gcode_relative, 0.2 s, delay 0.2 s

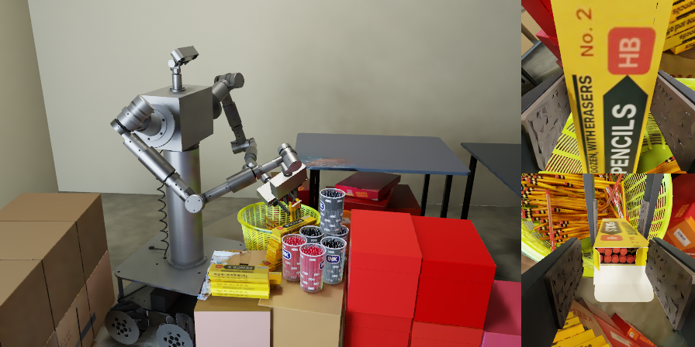R 463 -15 678, -6 52 -85, 58 71 40, 42. L 461 35 611, 79 -43 -44, -59 -71 -38, 49. Camera 946 -1671 1414, -33 88 -34, 94 35 0

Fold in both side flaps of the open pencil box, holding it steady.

T1 G91 G1 X0.9 Y-0.1 Z-0.1 A0.0 B0.0 C0.0 S59.8
T2 G91 G1 X0.0 Y0.0 Z0.0 A0.0 B0.0 C0.0 S6.6
